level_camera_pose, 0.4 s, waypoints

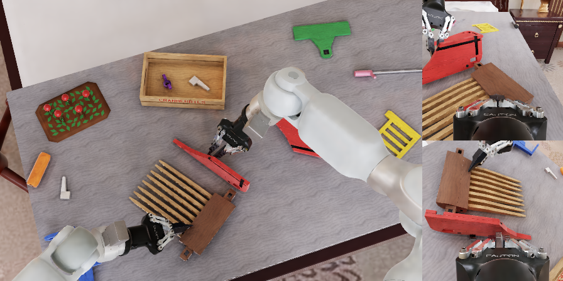R 0 1318 417, -54 82 -21, -75 -34 57, 12. L -51 1338 245, 80 54 26, 31 0 -95, 0. Camera 1458, 0 95 33, 100 0 0
R500829354446582479425466557012 L487834311580554526531500405000

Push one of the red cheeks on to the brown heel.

R500830354446581478425466557000 L489837312580554526531500405000
